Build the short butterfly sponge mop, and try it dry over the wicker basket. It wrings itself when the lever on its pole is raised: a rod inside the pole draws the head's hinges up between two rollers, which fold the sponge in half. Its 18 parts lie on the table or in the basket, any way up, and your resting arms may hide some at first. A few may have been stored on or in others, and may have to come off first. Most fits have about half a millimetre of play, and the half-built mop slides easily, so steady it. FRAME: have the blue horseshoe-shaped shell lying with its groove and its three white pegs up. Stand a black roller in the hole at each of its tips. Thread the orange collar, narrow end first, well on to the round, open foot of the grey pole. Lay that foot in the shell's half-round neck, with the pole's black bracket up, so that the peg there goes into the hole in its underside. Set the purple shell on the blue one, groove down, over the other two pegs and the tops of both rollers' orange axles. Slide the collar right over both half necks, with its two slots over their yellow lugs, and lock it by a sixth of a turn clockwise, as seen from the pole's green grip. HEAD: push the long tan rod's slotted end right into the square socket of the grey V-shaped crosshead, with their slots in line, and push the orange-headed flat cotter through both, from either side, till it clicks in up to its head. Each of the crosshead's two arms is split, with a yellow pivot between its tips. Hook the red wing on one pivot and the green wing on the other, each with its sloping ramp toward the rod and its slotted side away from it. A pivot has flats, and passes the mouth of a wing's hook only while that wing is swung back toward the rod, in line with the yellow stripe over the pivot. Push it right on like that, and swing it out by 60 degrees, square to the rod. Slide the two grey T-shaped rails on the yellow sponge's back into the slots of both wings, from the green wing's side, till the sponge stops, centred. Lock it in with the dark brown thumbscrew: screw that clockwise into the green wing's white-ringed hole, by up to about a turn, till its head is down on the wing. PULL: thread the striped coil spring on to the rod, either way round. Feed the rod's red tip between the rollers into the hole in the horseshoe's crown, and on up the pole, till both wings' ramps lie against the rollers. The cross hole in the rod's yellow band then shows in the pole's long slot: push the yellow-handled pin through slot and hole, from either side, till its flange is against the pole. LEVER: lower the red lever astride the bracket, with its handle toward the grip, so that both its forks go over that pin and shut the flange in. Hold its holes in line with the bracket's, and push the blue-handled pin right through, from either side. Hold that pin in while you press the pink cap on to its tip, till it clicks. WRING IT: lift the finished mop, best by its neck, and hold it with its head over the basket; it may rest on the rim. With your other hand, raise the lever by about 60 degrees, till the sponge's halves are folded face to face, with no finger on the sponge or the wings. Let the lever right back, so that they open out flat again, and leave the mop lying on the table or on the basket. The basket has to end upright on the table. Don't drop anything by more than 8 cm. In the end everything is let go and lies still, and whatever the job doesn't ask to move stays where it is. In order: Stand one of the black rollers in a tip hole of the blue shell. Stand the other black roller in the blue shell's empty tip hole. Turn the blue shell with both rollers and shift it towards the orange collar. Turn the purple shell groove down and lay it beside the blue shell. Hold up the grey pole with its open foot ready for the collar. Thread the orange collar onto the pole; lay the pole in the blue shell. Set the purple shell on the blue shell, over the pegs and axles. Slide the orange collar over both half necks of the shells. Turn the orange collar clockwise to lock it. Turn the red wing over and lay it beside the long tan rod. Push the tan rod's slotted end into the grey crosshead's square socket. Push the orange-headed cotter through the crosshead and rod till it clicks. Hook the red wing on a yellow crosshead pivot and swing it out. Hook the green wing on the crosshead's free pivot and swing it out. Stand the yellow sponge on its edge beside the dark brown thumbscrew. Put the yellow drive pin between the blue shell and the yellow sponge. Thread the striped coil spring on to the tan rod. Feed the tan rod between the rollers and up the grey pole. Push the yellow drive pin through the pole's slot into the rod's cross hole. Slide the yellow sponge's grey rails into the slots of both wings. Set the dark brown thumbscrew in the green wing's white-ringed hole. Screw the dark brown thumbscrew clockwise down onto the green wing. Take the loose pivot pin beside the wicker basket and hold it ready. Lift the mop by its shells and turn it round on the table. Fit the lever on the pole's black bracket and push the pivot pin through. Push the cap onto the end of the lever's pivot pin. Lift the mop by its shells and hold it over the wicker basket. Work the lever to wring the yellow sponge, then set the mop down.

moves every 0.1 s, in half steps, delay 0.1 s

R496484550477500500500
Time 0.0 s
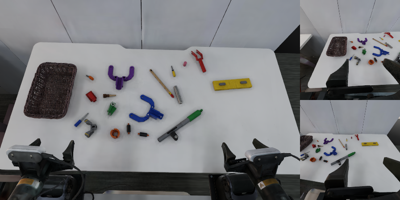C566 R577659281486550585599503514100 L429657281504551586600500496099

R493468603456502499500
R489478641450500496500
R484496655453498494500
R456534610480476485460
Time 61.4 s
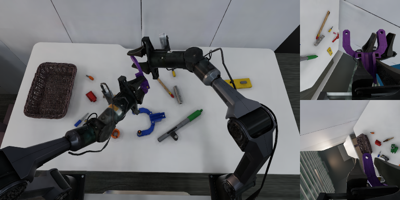C566 R485650354410534527524591465046 L497651335558514580473411535036

hold
R500500500498500499460
R500500500498500499460
R500500500500500498469
R502502500500500500477
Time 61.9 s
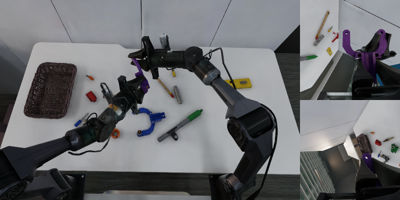C566 R485649354410535527524590464024 L497650335558514581472410535036

R502502500500500500477
R502502500500500500477
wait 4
L500502498500500500516
L500502498500500500516
L500500500500500500513
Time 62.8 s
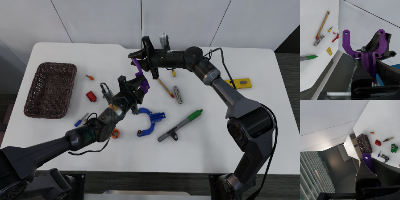C566 R485650354410535527524590464024 L497650335558514581472410535044

R500496500
R498494500
R498494500
R500496500
R500496502
R500496502
R500496500
R500496500
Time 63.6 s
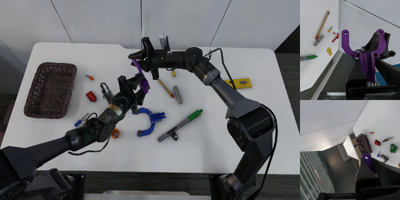C566 R485650354410535526525590464024 L497650335558514581472410535051

R500496500
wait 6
L490498484
L481496474
L477496469
L484498477
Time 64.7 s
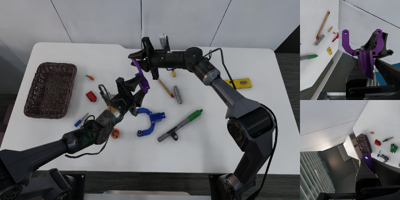C566 R485650354410535527524590464024 L495650332558513581472410535051

L487502481
L489502482
L489502482
L489502482
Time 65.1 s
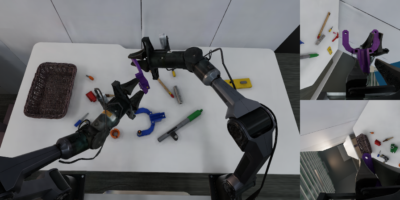C566 R485650354410535527524590464024 L492648329558512581471410534051

L489504482
L489504482
L490506484
L493506489
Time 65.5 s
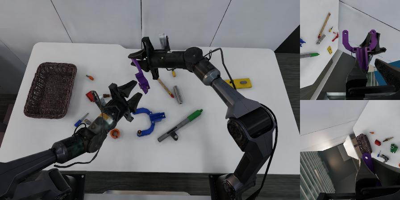C566 R485650354410535527524590464024 L491648327558512581471410534051

L499506494
L501506496
L501506496
L501506496
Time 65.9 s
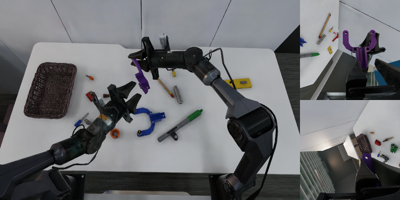C566 R485650354410535527524590464024 L490648326558512581471410534051

L500506498
L500506498
L500504498
hold
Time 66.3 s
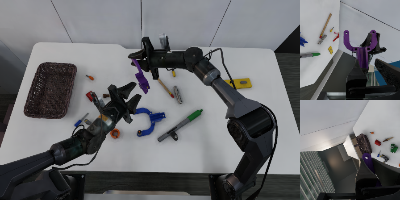C566 R485650354410535527524590464024 L490649326558513581472410534051

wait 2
R497530497521484486490
R494562493541468475490
R491590490557456467490
R490612486562448461490
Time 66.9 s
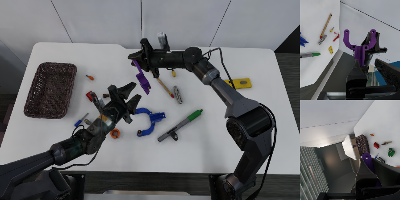C566 R485653355410536525532593479024 L490649326558513581472410535051

R491618482562444461490
R493616479561442464490
R493612481561440466490
R493610479562438469490
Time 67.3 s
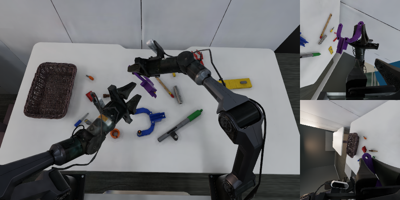C566 R484669354413547514549584522024 L490649326558513581472410535051

R492608477561434472490
R490608476559432474490
R489608474558428477490
R489608472557428481490
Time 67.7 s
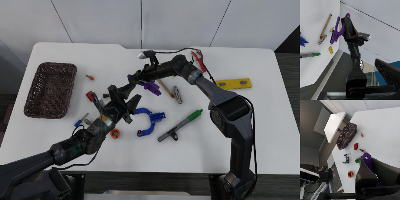C566 R484685354417556503545563564024 L490649326558513581472410535051

R490608470556426484490
R493606471556426486490
R493604471555424488490
R493602471555424490490
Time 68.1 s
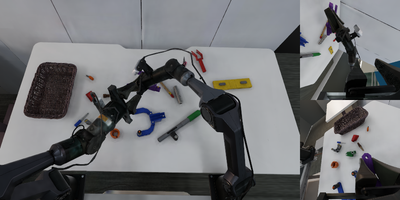C566 R482700353423563492519534592024 L490649326558513581472410535051

R493602471554422492490
R494602470552422493490
R497574474534444495490
R500544475515468496490
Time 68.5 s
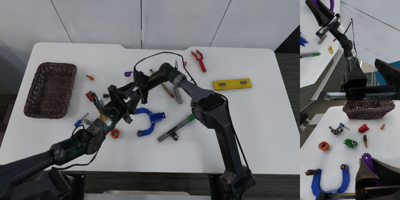C566 R480714352429569484482505598024 L490649326558513581472410535051

R501520481503484497490
R500512484501490498490
R502512483500492498490
R502514483499492496490
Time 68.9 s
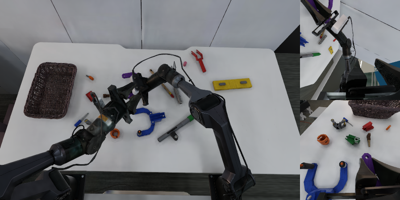C566 R480716351431570482475500597024 L490649326558513581472410535051

R502514483497494497490
R502512485497496497490
R502510491
R501506496
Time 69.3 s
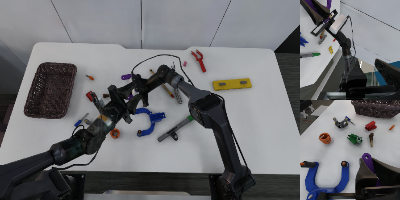C566 R480717349432571480473501596024 L490649326558513581472410535051

R501504498
hold
hold
hold
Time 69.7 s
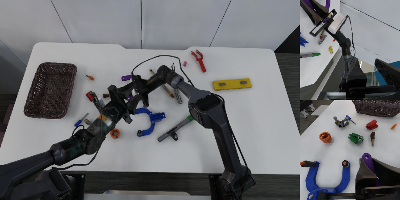C566 R480718349433571480472501596024 L490649326558513581472410535051

hold
R500508502
R500514502
R500518502498500500490
R499520504
R500514506
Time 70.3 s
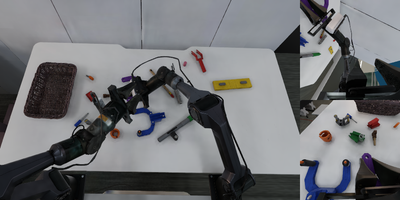C566 R481720348433571478471502596024 L490649326558513581472410535051

R498508509
R497506511
R497504513
R497500513
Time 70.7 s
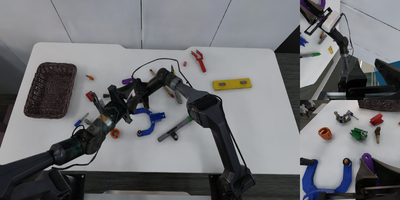C566 R481723347434571477470503595024 L490649326558513581472410535051

R497498513
R497496513
R497498513
R497496513
R497496513
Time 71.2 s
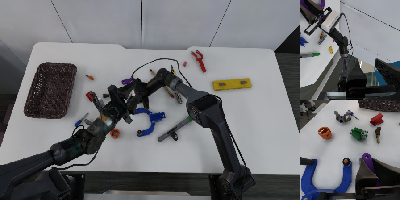C566 R481724347434571477470503595024 L490649326558513581472410535051

R499498511
R501498510
R500498508
R501498506
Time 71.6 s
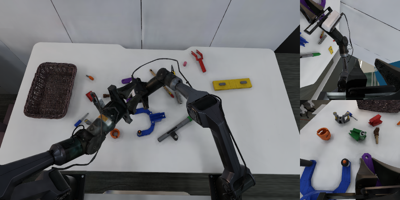C566 R480723348433571478471503596024 L490649326558513581472410535051

hold
hold
R498498500500500500522
R498498499500500500522
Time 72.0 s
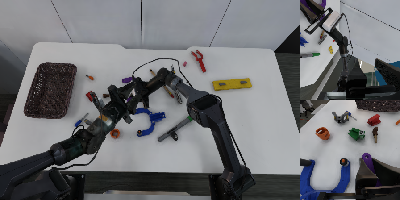C566 R481723349433571479472502596026 L490649326558513581472410535051

R500500498500500500518
hold
hold
R501502496
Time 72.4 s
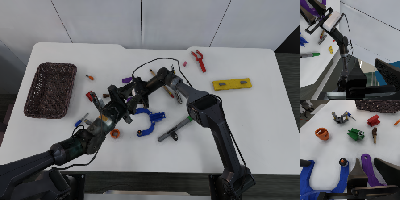C566 R481723349432571479472502596045 L490649326558513581472410535051

R501502496
hold
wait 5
R511486503
R522474507
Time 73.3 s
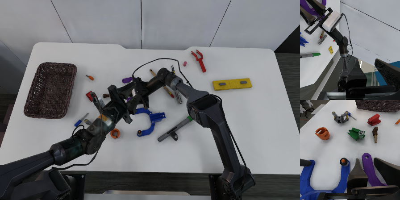C566 R481723349433571479472502596045 L490649326558513581472410535051

R534464510
R540462510
R534476506
R522492498
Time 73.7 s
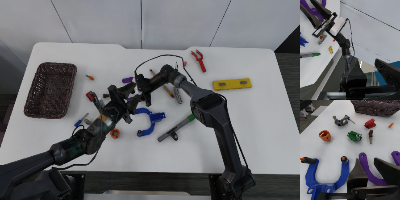C566 R484717351431570481474501596045 L490649326558513581472410535051

R513504495497496497500
R508506490497494497500
R508506490497494497500
R506504492497496497500
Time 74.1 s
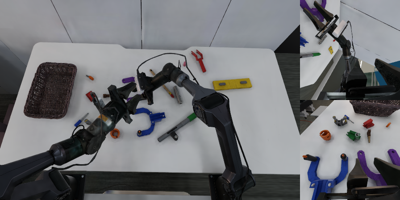C566 R486717351432570480473501596045 L490649326558513581472410535051

R505504495
R504502499
hold
hold
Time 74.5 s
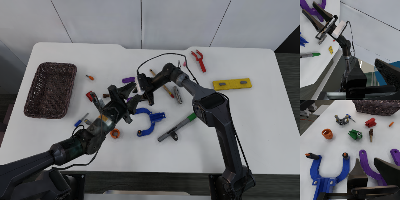C566 R486717351433571479472502596045 L490649326558513581472410535051

hold
hold
R516460498502506500500
R534418495506512499500
R546384494510518499500
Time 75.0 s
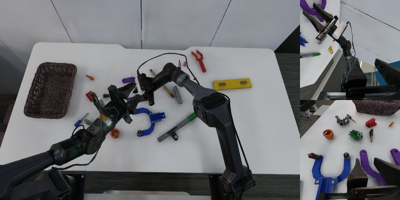C566 R487714349433571479472503596045 L490649326558513581472410535051

R549370500514522498500
R558378502514526497500
R566386500511528495500
R583404495506536492500
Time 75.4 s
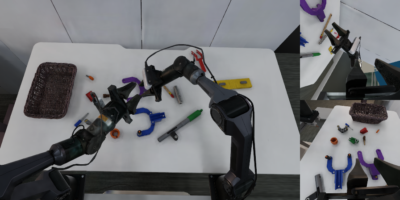C566 R496692348432573490482497598045 L490649326558513581472410535051

R597418494506542490500
R615450489498550486500
R628474490494556483500
R633494488492560484500
